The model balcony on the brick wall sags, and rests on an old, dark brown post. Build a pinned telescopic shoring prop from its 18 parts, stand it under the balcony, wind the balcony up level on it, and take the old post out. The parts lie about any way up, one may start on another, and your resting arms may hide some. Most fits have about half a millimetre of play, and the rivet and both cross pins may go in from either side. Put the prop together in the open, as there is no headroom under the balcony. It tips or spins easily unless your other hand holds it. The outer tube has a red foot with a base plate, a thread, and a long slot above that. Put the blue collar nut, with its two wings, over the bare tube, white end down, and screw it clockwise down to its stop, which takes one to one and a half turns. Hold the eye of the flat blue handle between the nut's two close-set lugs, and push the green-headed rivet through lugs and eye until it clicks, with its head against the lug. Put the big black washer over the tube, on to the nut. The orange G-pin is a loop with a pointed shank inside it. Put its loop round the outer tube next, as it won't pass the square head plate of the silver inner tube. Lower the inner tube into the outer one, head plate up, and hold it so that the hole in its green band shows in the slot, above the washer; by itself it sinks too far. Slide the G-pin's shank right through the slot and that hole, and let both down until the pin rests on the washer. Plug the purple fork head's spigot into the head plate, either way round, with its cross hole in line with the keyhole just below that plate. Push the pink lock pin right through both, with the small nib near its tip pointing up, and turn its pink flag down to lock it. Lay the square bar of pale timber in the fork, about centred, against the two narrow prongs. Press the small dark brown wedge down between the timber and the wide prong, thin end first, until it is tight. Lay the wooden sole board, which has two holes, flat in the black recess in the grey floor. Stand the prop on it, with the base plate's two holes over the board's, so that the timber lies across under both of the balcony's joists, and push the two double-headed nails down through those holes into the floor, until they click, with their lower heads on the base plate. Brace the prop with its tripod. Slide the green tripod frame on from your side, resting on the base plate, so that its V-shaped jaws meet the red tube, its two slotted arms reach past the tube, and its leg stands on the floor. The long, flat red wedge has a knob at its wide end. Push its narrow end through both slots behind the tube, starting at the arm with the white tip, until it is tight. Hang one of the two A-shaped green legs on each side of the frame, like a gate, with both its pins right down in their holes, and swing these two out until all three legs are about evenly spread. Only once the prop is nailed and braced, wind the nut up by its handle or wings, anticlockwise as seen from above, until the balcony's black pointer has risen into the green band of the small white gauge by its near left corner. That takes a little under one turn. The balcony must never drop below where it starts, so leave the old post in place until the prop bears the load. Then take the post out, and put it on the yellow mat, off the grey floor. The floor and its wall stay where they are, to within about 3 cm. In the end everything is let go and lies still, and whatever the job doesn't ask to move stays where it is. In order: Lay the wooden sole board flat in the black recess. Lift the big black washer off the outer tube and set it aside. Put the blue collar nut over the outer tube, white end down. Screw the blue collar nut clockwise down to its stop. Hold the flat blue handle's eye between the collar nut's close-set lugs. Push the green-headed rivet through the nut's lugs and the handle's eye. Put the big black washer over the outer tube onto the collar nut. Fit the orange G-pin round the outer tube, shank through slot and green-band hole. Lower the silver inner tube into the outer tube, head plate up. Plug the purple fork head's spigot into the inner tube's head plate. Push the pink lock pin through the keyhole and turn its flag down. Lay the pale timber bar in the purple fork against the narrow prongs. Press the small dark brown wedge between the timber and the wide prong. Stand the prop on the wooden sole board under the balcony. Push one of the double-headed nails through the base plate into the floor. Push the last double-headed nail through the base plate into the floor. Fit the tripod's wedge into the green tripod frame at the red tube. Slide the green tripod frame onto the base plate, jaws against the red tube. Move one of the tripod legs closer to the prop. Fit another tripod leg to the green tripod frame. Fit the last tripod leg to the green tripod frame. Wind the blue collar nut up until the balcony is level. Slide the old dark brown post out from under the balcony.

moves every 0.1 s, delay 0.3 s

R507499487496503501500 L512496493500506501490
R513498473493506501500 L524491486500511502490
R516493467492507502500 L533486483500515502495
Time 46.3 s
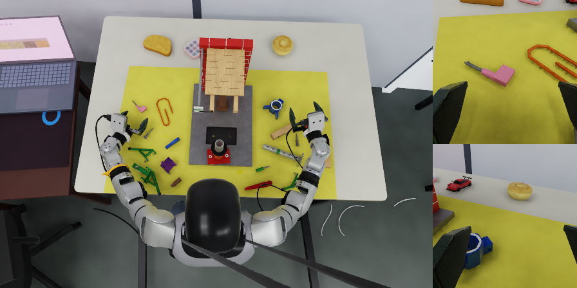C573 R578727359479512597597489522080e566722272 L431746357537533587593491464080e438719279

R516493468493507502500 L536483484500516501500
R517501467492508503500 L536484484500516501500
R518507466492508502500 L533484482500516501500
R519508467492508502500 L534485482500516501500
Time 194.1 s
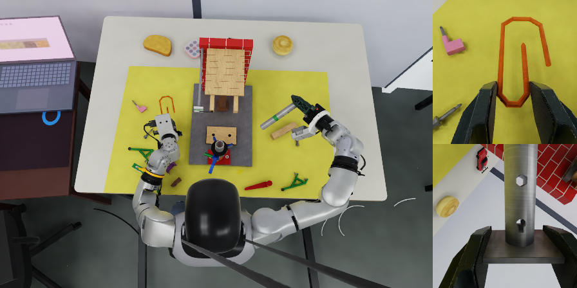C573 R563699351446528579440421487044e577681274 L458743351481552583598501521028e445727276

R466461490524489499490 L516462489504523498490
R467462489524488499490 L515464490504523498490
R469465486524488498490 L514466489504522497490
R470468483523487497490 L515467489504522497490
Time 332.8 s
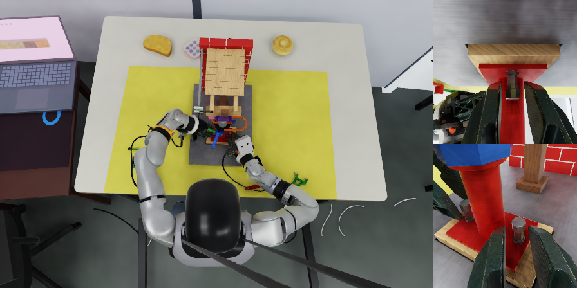C573 R516745338455526585589504546019e570718271 L502746338570571496504501600019e457692301

R509491484 L484484501500500500519
R512484477501499501500 L480485495500494502511
R511478477502498501500 L482491489499489505500
R513473477502495501500 L487500483498486506500
R515471476501493501500 L492508482497487507500
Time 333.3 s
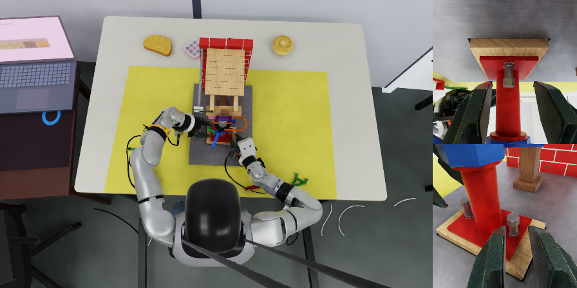C573 R519743335456526586589503545019e573716269 L497742339570571498502500600037e454688301

R515472475500493501500 L494509483498487506500
R516480472500492502519 L494508486499487506500
R519488470501491502519 L494507486499486506500
R523493469501490502510 L494506486498485506500
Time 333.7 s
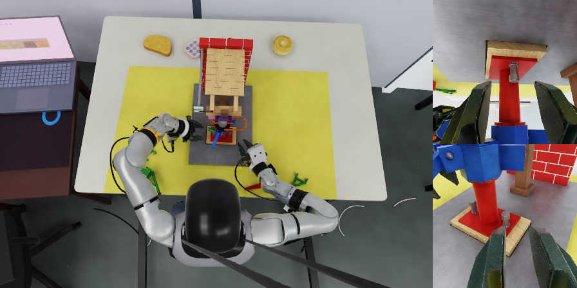C573 R526735327452525584587500549019e579705262 L492740335564576510486499599038e448679297

R524495471502490501500 L494506485498485505500
R525499470502490500500 L493507485498485505500
R526504468501490500500 L493507486498486505500
R528507467501490499500 L493506486498486506500e492500495
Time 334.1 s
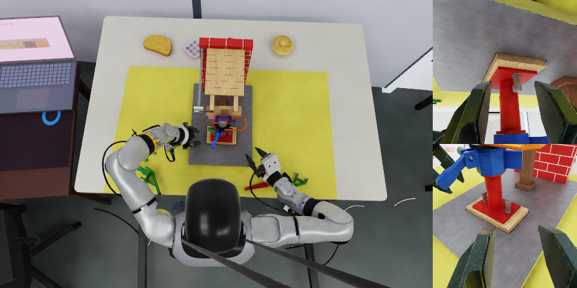C573 R533731317444525579582502558037e582691257 L489741332555581521469497595038e445674294

R530509467500491498500 L493506486498485506500e492502495
R531511466500491498500 L495504486499486506500
R531516467499492498500 L496504485499487505500
R530521468499493497500 L495504485499486505500
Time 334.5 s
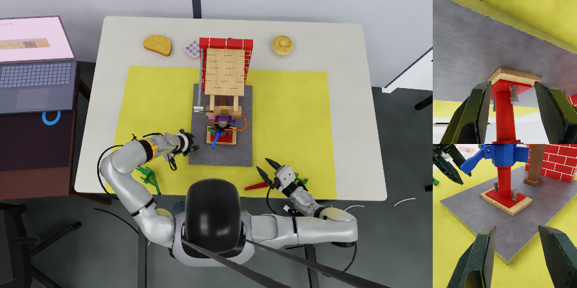C573 R540730308435522573575501566037e582685256 L486742328546584529455494589038e443672292

R529525468498494496500 L495504485498486505500
R526531472498495496500 L495504485498486506500
R524537475497495497500 L494504485498486506500
R522541478496496496500 L494504485498486506500
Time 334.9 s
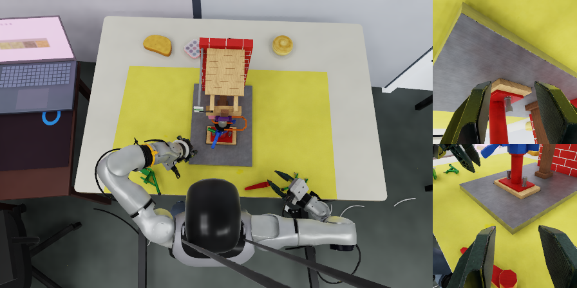C573 R550734296426519564565498576037e582690252 L483743324532587537438489578038e441671291

R517528484496498496500e494524485 L492504483498483507500
R512515490496500496500e496509488 L492503482498481507500
R508506494497500497500 L490503480497479508500
R504505495497499498500 L489503479496479509500
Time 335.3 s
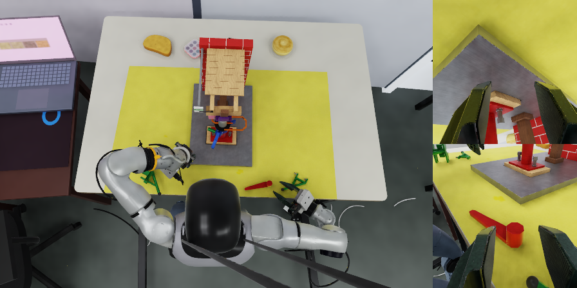C573 R555745290422518559560497580037e581702248 L480744320517589541426484566038e442671291

R504505494496500498500 L488504479496479510500
R503505493496500498500 L488504479495479510500
R502505494497500499500 L487503478495478510500e507510508
R502503496 L487502478494478510500e506511508
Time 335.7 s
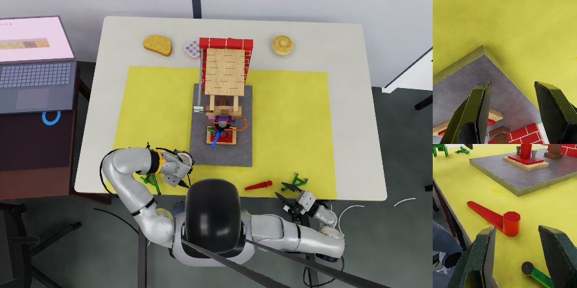C573 R557746289422519559560496580037e580704245 L476744316497591542415475546038e445671293

R501502498 L488501478494479510500
L488500479494480511500
L487500478493480511500
L487500478492479511500
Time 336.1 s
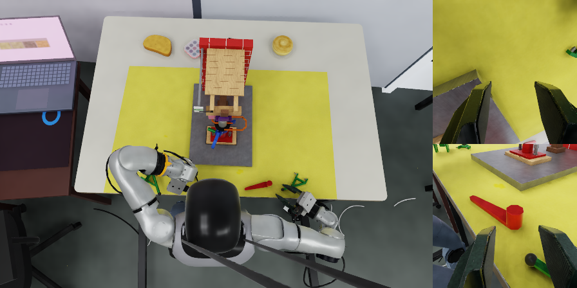C573 R558747288422522559559497580037e580704245 L471745310477591536410467527038e447673295

L487500479492479511500
L487499479492479511500e515497504
L486499480491479511500e516495503
L484499479491478512500
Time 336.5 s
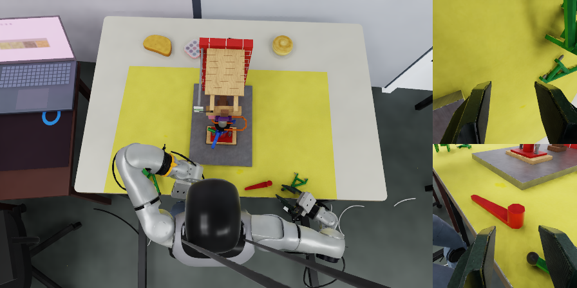C573 R558747288422522558559498581037e580704245 L467744304458588523411456508038e451674297

Re499500494 L485500479491479511500
Re499501494 L488499481493483510500
L490499484494486508500e511498502
R500498502 L493500488495491506500e513494501
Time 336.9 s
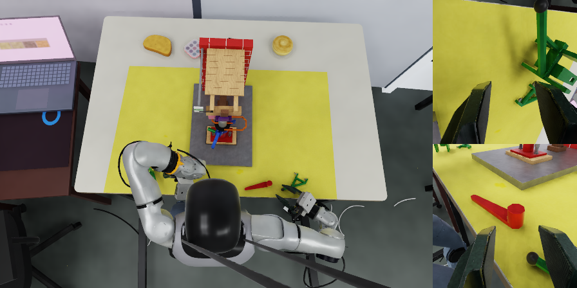C573 R558747288422522559560498580037e580704245 L462743298443582502419443489038e456673298

R500499500 L494501489495492505500
L493502488494492505500
L493501488495491505500
L493500488495491506500e507500501
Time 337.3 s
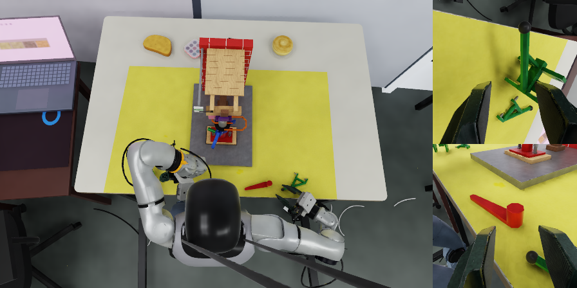C573 R558748288422522559560498580037e580704244 L460742295436576490426436480038e459672299

L494500489495492505500e508499501
L495500491496494503500
L497501493497497502500
L498501495
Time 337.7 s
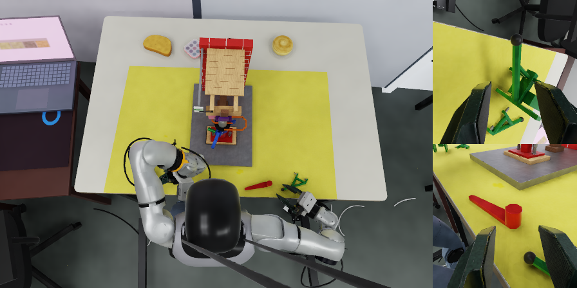C573 R558747288422522559560498580037e580704244 L458742293434573481432431475038e460672299

L498501496
L498501496
L498501496
L499501496
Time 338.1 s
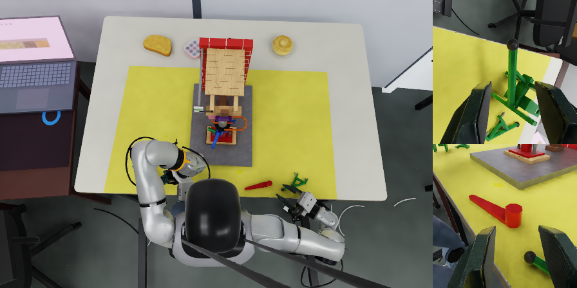C573 R558747288422522559560498580037e580704244 L458741292433571478433430474038e461671299

L499501497
L499501498
hold
hold
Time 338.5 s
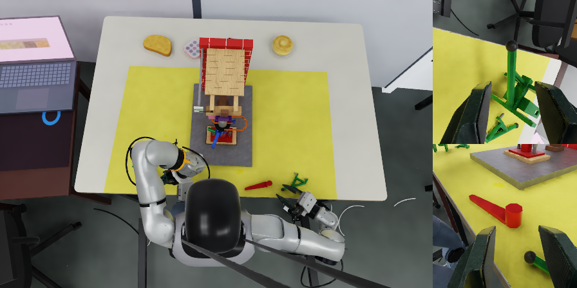C573 R558747288422522559560498580037e580704244 L457742291433571477434429474038e462672299

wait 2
R494503504499500499495 L494507496500499499484
R490506508498500499495 L489513493499499499484
R487507507 L487514493500500499491
R488506507 L489511498
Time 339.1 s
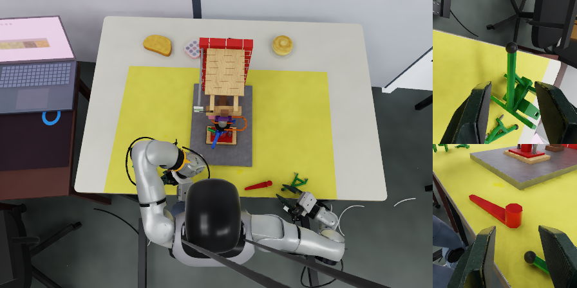C573 R558747288423522559560498580036e580704244 L457742291433571476434429474034e461672299

R489505506498499499500 L491508499
R490504506 L493507500
R491504505 L494506500
R493503504 L496504500e491507500
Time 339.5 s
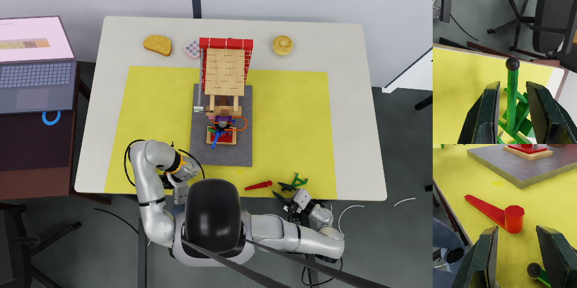C573 R555749290423524559560498580033e580705245 L454746288434571475434430474023e460674300

R493502504 L497502500e490506500
R492502504
R492501505 L501500503
R494501503
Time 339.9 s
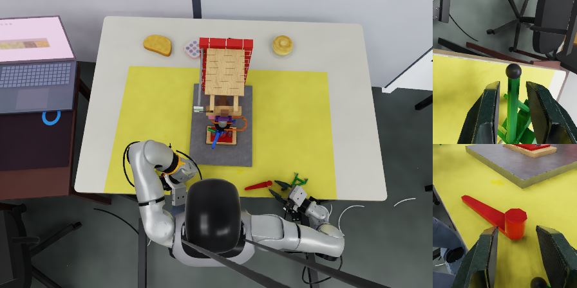C573 R552751292423526558560499580033e580705246 L451748287434571474434429474023e458676300

R496500501
R497499501
R498499501
R498499501
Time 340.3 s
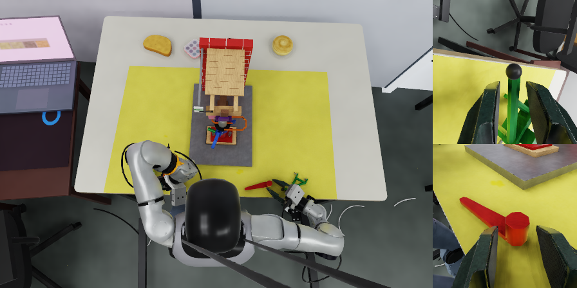C573 R550752293423526558560499580033e580705247 L451748287434571475434430474023e457677300

hold
hold
R499500500500500501467 L500500500500499500478
R500500500500500500467 L500500500500499500478
R500500500500500500481 L500500500500499500492
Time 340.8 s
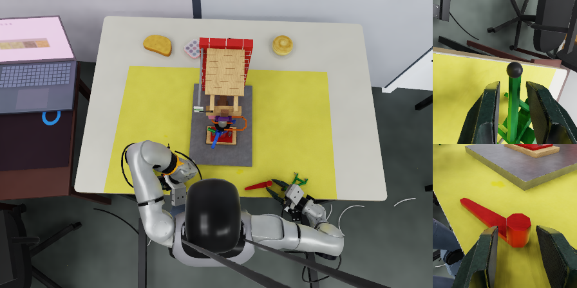C573 R550752294423526558560499580033e580705247 L451749288434571476434430474023e457677300

R500500500499500500481 L500500500500500500492
R500500500500500500481 L500499499500500500492
L500499500
hold
hold
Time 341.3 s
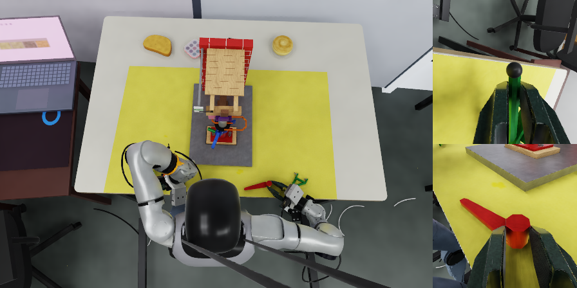C573 R550752294423525558560499580019e580705247 L451749288434571476434430474009e457677300

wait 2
R500486502 L499486502499500500492
R500473503 L498473503
R496467515500501501490 L498474506497504497492
R492468528501504502490 L498482507495508493492
R492474530501504502490 L498489510496510492492
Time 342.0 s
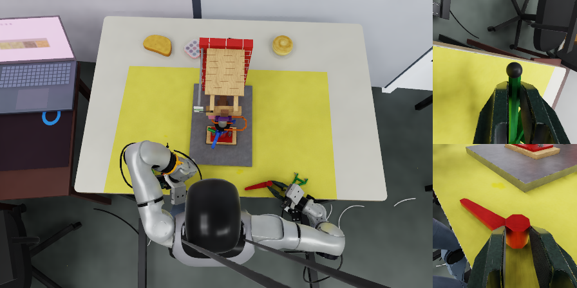C573 R550750293422527557559499581019e580703248 L451746289434572476434430472009e455675299

R492476531501504502490 L499492512499510491492
R493476534501504502490 L501494511501509490492
R492475537500505501490 L503495510503509488492
R495484525500504501490 L503497507502507492492
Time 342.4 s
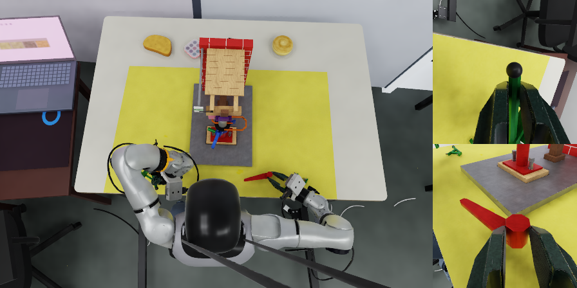C573 R548740301424527559561499579019e582693252 L451739291439576478426435480009e450668294

R494489526500504501490 L503497506502507492492
R493490533501504501490 L504497507503508491492
R491488541501504501490 L505496509504508488492
R492497541500505501490 L506496509504509488492
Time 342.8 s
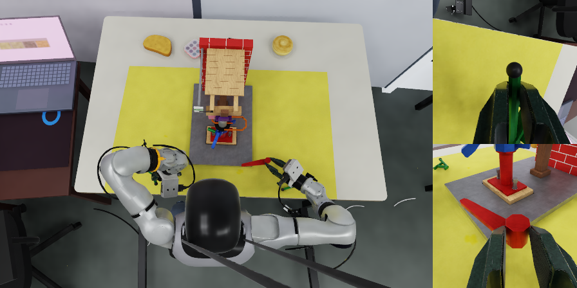C573 R546734311426527562564499577019e582689255 L451737295448584485418446484009e445666290

R493504541499505500490 L506495509504509488492
R495510541499505499490 L506495509504510488492e482505486
R496512540500505498490 L507495509504510487492e482507486
R496515539500505498490 L507495510505509487492
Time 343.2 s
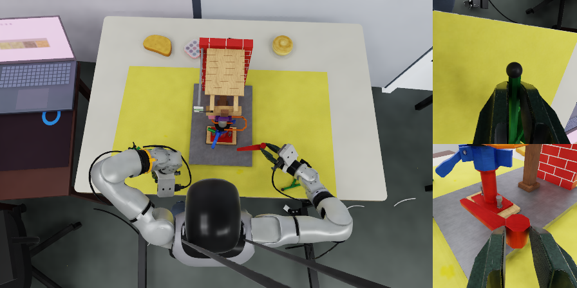C573 R542731324428524565567501574019e582694259 L453735297459591493410458488009e440665285

R496515539500505498490 L507494512506509488492
R499509526500504498490 L505496508504507492492
R503503513 L506495510504508490492
R503497505 L508493512506509485492
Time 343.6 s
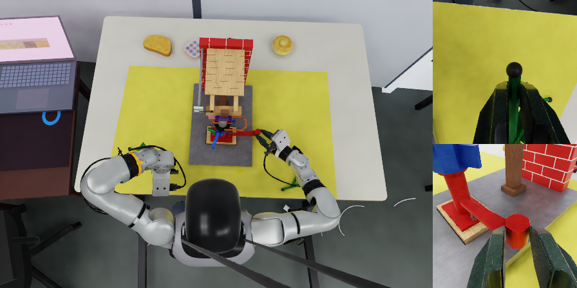C573 R539736338432524569571501570019e579705265 L454734299474597500404474494009e434667280

R500493505 L510492514507511482492
R499492504 L511493513508512482492
R498491504 L513494512508513481492
R498492504 L513496510507512481492
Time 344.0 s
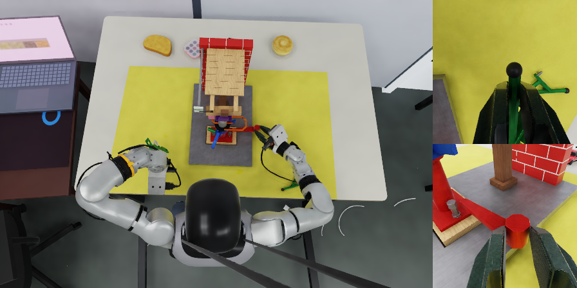C573 R540740342434528570573501568019e577708269 L456732302489599507401489502009e430668275

R499493503 L514497509507513482492
R499496502 L515499509508512482492
L516501507508512481492
L518503506509512481492
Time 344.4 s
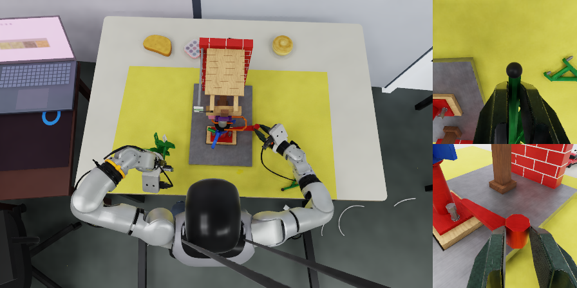C573 R539739343434527570573500568019e577708269 L461731305515598515402513515009e427671270

L522507504509512481492
L525509502510512481492
L528514499510512481492
L531519495509512481492
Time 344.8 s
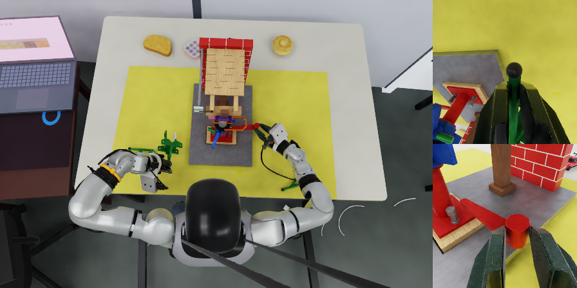C573 R539738343434526571573499568019e577708269 L466733306539590519410533529009e425674267

L533521493509512481492
L535520493510512480492
L526512497509508485492
L527509499509506486492
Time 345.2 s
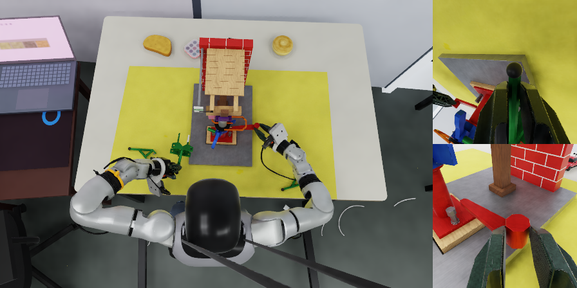C573 R539738343434526571573499568019e577708269 L474740305560578520423548543009e424677268

L530510501509506487492
L531511498508506487492e506529518
L527502505508502491492e505522512
L524494510508500495492
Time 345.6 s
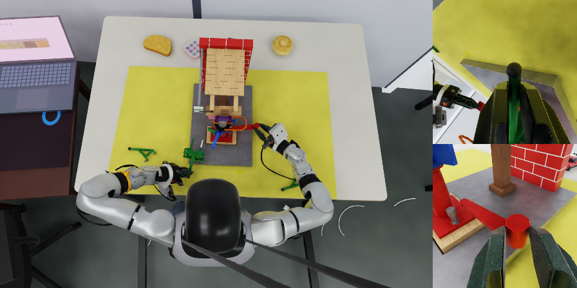C573 R539738343434526571573499568019e577708269 L483746303572566520435555553009e425682275

L523491510507500497492
L518494505504499498492
L516494503502499497492
L514495502502499497492
